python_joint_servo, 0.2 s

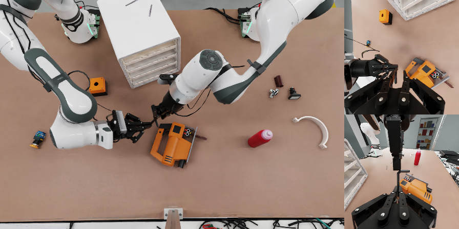R joints -9 54 40 -81 33 122 -111, 618 -93 176, -28 81 -51, 95 32 0, 8. L joints -7 47 -47 -83 26 143 110, 598 -41 232, 15 -45 -88, -27 83 -48, 30. Camera 868 15 1010, -34 -1 -94, 1 100 -1
right.servo_j([-0.156, 0.949, 0.693, -1.405, 0.583, 2.131, -1.936])
right.gripper.move(0.008)
left.servo_j([-0.119, 0.819, -0.812, -1.451, 0.450, 2.491, 1.919])
left.gripper.move(0.030)

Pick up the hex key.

right.servo_j([-0.158, 0.949, 0.705, -1.407, 0.587, 2.132, -1.936])
right.gripper.move(0.000)
left.servo_j([-0.177, 0.883, -0.778, -1.369, 0.466, 2.507, 1.905])
